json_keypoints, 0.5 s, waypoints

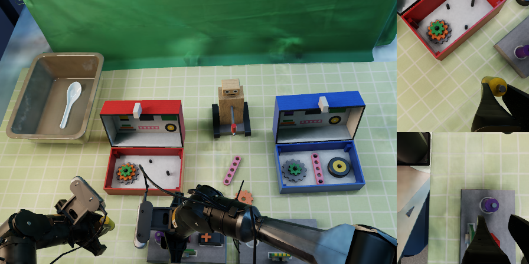R 162 149 87, -2 42 -91, 100 2 -1, 38. L 173 292 120, 31 -27 -91, -67 -75 -1, 23. Camera -2 5 851, 49 10 -87, 5 -100 -8
{"right": {"points": [163.7, 98.6, 195.8, 132.8, 148.5, 87.1, 190.9, 149.7, 86.7]}, "left": {"points": [135.9, 324.1, 229.0, 158.8, 275.7, 119.5, 187.6, 308.0, 119.8]}}

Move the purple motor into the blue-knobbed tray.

{"right": {"points": [168.2, 119.2, 151.5, 139.0, 169.8, 42.7, 197.5, 170.4, 42.9]}, "left": {"points": [136.0, 323.9, 229.1, 166.8, 284.0, 119.8, 180.1, 298.9, 119.9]}}
